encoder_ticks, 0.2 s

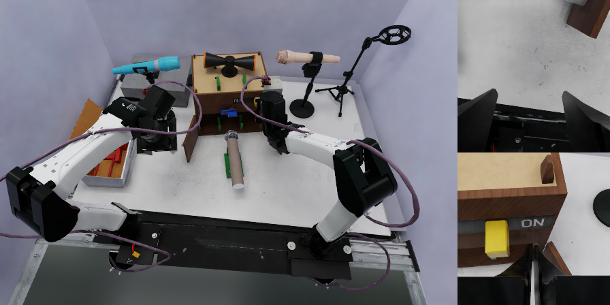R joints 32 95 57 17 27 8, 437 -113 176, 95 6 -31, 8 -100 3, 0. L joints -26 71 66 -63 -14 -33, 230 214 175, 42 6 -90, 14 -99 1, 63. Camera -188 -13 849, 53 2 -85, 7 -100 2
2416,3125,2694,2246,2359,2134,0,1747,2854,2802,1326,1892,1678,63

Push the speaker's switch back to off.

2388,3096,2688,2260,2282,2107,0,1747,2854,2802,1326,1892,1678,64
